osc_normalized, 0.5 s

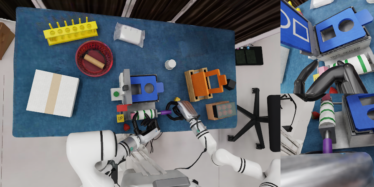R 314 -114 66, -17 76 -63, 98 8 -16, 19, tips -9 99 114, -28 117 144, -26 72 85, -38 80 64, -56 81 57. L 309 42 139, 66 22 -72, -13 -91 -40, 40, tips 25 93 116, 48 131 138, 41 79 83, 54 82 67, 68 86 54. Camera 348 258 949, 6 -25 -97, 0 -97 25

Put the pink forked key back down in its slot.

[0.000, 0.002, 0.001, 0.000, 0.000, 0.000, 1.00, 0.000, 0.000, 0.000, 0.000, 0.000, 0.000, 0.000, 0.000, 0.000, 0.000, 0.000, 0.000, 0.000, 0.000, 0.000, -0.048, 0.127, -0.065, -0.430, -0.136, 0.267, 0.23, 0.000, 0.000, 0.000, 0.000, 0.000, 0.000, 0.000, 0.000, 0.000, 0.000, 0.000, 0.000, 0.000, 0.000, 0.000]
